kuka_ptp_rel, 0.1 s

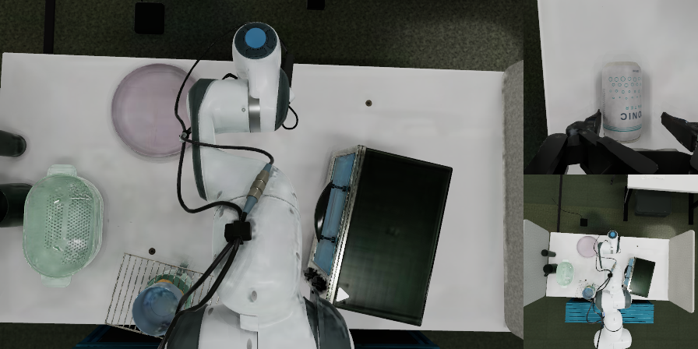R joints 4 58 -3 -74 0 131 97, 734 10 32, -4 -7 -100, -100 8 3, 83. Camera 504 28 935, 4 -2 -100, 2 -100 3

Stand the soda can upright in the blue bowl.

PTP_REL {A1 0.00, A2 -0.06, A3 -0.01, A4 -0.06, A5 -0.01, A6 -0.01, A7 -0.01}
GRIP(83.2)
